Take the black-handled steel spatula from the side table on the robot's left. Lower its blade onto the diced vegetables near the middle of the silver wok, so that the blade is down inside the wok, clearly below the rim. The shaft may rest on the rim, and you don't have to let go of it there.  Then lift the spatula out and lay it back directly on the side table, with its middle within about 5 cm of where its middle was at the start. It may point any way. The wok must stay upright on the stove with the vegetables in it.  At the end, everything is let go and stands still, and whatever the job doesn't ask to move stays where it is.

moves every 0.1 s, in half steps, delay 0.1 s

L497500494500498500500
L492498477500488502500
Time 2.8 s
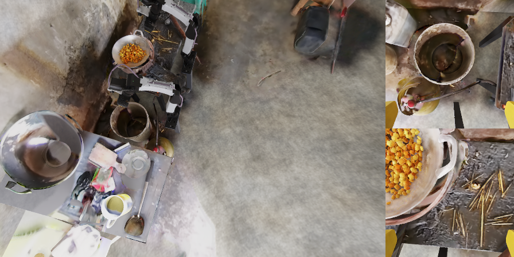C575 R424794509458590510524501597094 L395792375456589511524500597094

L484498448499476504500
L476496417498462509500
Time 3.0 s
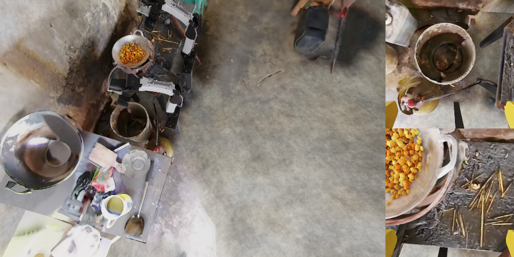C575 R424794509458590510524501597094 L394792372455589509520499598094

L475494389496448511500
L482494361496438511500
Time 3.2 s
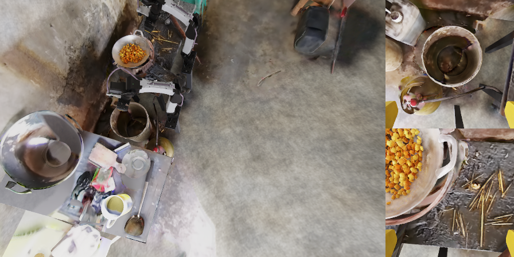C575 R424794509458590510524501597094 L392791364451587503507501600094

L494492338494428513500
L511492321494422513500
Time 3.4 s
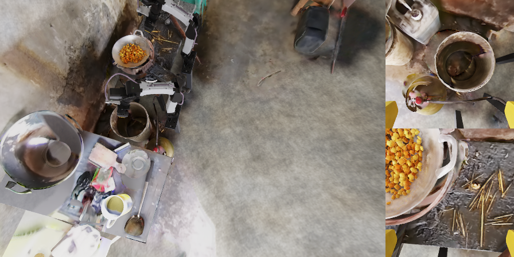C575 R424794509458590510524501597094 L391790350448585492487502599094

L533490312492418514500
L557490306490414514500
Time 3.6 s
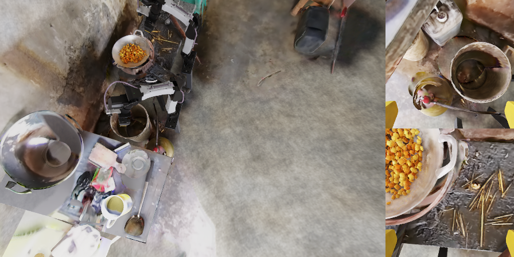C575 R424794509458590510524501597094 L393789335448582478465503593094

L580488310490414512500
L602488320490414512500
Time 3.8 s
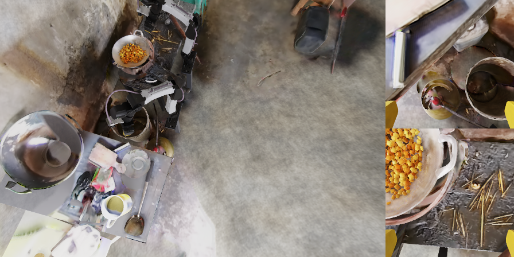C575 R424794509458590510524501597094 L399788319452579463443503582094

L619486333488416512500
L629486353488420510500
